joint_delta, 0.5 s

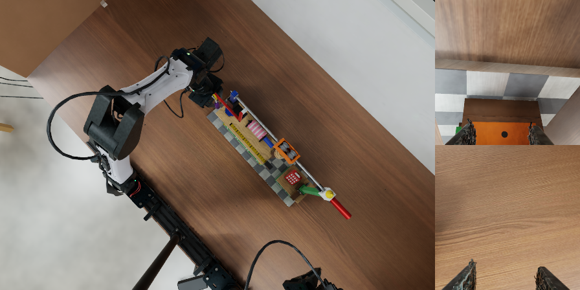R joints -15 38 42 -42 0 0, 237 -307 227, 76 -19 -63, -24 -97 0, 35. L joints 7 114 81 -52 25 -89, 392 234 65, 12 -40 -91, 99 14 7, 31. Camera 236 56 911, 7 8 -99, 72 -69 -1

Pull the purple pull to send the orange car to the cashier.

R500500500500500500499 L549462592348521558501
